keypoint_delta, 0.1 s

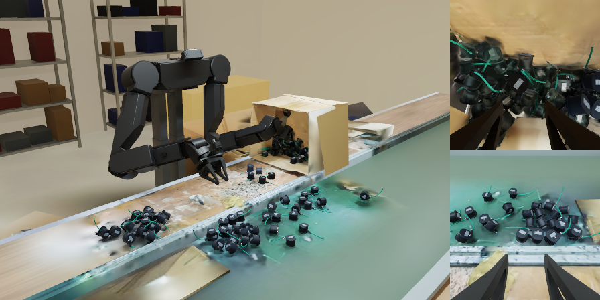R -13 573 1256, 56 53 -63, -74 0 -67, 42. L 304 586 1781, 56 62 55, 70 0 -71, 48. Camera 700, 0 34 94, 100 0 0

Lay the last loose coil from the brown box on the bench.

R500500500503500503497500497 L509501504499499507487498508
